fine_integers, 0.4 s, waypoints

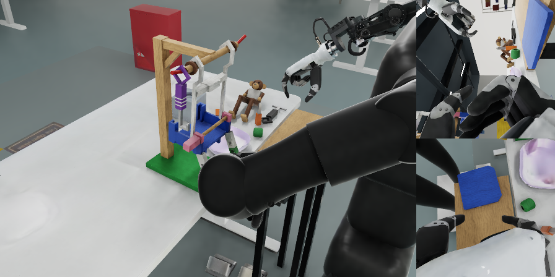R 339 -288 155, -8 52 -85, 99 -7 -14, 52, tips -3 91 204, -5 167 212, -16 119 142, -33 122 143, -50 129 144. L 304 -48 89, 55 -83 13, 11 -8 -99, 36, tips 40 102 200, 44 163 204, 41 120 137, 59 123 134, 77 131 132. Camera -9 727 686, 46 -70 -55, -83 -55 1
33889,-28839,15550,-19714,-17631,-4136,5232,-269,9083,20429,-546,16659,21186,-1556,11888,14237,-3259,12151,14258,-5037,12924,14411,30404,-4777,8868,-4775,17451,-19606,3649,4019,10241,19985,4411,16272,20400,4138,12014,13654,5852,12350,13412,7656,13097,13197

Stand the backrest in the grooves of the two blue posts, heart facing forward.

33895,-28839,15550,-19728,-17638,-4147,5233,-267,9044,20429,-547,16641,21182,-1556,11888,14237,-3259,12151,14256,-5037,12924,14410,24611,-10323,-88,-4955,17958,-19957,3296,4017,10164,19995,4411,16340,20420,4138,12014,13653,5852,12350,13412,7656,13096,13197
